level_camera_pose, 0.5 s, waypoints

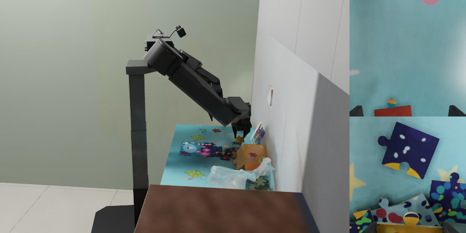R 356 741 1715, 1 97 24, 100 -2 3, 45. L 254 716 1916, 4 91 -40, -99 -2 -14, 59. Base. Camera 811, 0 34 94, 100 0 0
R589685679501597524600498503045 L564679729504591460401498486059 B500500500

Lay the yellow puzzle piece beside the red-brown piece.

R578674681501567574600498500041 L562673716503560420400497494060
